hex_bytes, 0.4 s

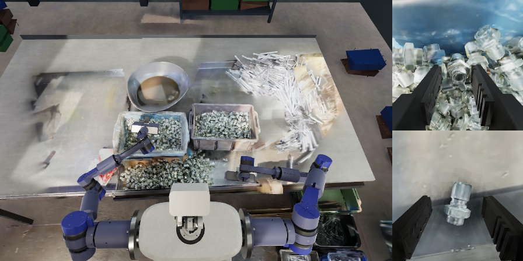R 247 1314 477, 3 95 31, 99 1 -13, 41. L -283 1218 789, -6 69 72, 99 12 -3, 24. Camera 1334, 1 85 52, 100 -1 0

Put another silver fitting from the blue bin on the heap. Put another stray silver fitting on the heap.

8068198157FD8007F5FFF8198027EF80180B7F9FFF
